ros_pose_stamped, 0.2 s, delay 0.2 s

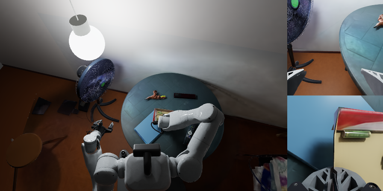R 359 -131 88, 29 2 -96, 94 -17 28, 2. L 360 301 170, 78 -22 -59, -26 -97 1, 79. Camera -102 -4 1391, 49 1 -87, -2 -100 -3
right_pose: {position: {x: 0.3595, y: -0.1315, z: 0.0879}, orientation: {x: 0.755, y: 0.640, z: 0.119, w: 0.086}}
right_gripper: {position: 0.0022}
left_pose: {position: {x: 0.3602, y: 0.3015, z: 0.1696}, orientation: {x: 0.884, y: -0.116, z: 0.449, w: 0.063}}
left_gripper: {position: 0.0788}

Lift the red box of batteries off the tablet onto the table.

right_pose: {position: {x: 0.3942, y: -0.2121, z: 0.0878}, orientation: {x: 0.728, y: 0.669, z: 0.121, w: 0.086}}
right_gripper: {position: 0.0000}
